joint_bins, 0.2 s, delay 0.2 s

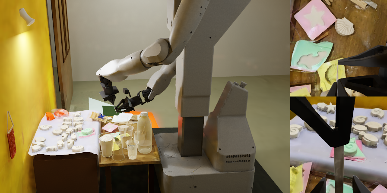R joints 14 -11 19 59 -9 29 0, 413 -164 179, 92 23 -31, 24 -97 -1, 28. L joints 24 0 -54 -49 -16 39 53, 439 -154 227, -21 -37 -91, -93 -23 30, 1. Torso joints -329. Base. Camera 446 1698 940, -10 -93 -34, -99 11 0

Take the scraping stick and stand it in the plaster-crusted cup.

143 115 130 159 133 96 132 136 121 140 133 95 127 143 121 0 128 128 128 128
